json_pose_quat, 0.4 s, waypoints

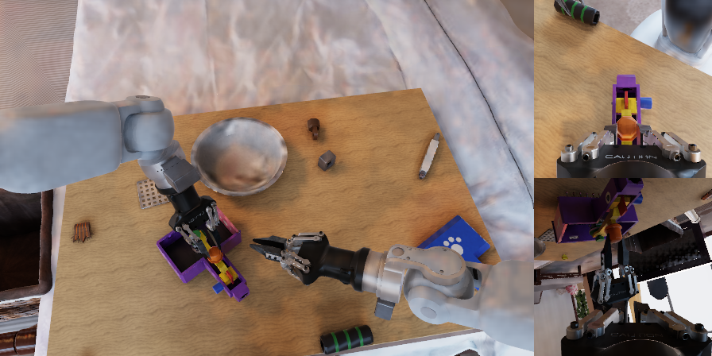R 378 12 296, 33 91 -24, -88 39 26, 13. L 409 100 185, -37 -30 -88, -64 77 0, 24. Camera 86 -6 977, 53 0 -85, 0 -100 0
{"right": {"position": [0.378, 0.012, 0.296], "rotation": [0.454, -0.358, 0.699, 0.420], "gripper": 0.013}, "left": {"position": [0.409, 0.100, 0.185], "rotation": [0.234, 0.330, -0.911, 0.082], "gripper": 0.024}}

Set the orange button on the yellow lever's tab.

{"right": {"rotation": [0.454, -0.358, 0.699, 0.421], "gripper": 0.014}, "left": {"position": [0.409, 0.099, 0.175], "rotation": [0.240, 0.330, -0.909, 0.085], "gripper": 0.010}}
